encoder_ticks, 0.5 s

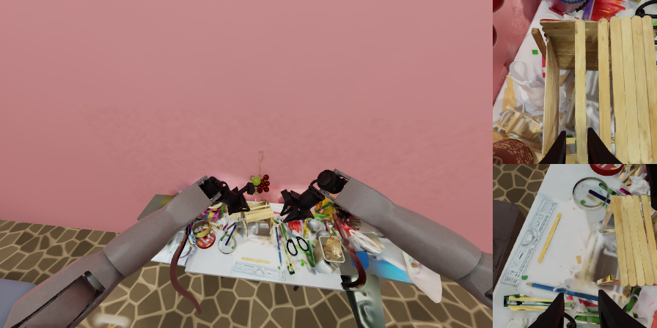R joints -41 -47 54 99 -12 -23 71, 522 -83 184, -13 63 -76, 98 21 1, 26. L joints 37 39 -51 -91 13 36 53, 602 59 129, 13 -62 -77, -98 -21 0, 16. Torso joints -485. Base. Camera 157 58 755, 76 0 -65, 1 -100 0
1583,1513,2659,3180,1916,1791,2858,26,2472,2493,1464,1011,2200,2461,2646,16,-485,0,0,2048

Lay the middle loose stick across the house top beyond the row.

1583,1513,2659,3180,1916,1791,2858,26,2472,2491,1464,1012,2200,2459,2645,5,-485,0,0,2048
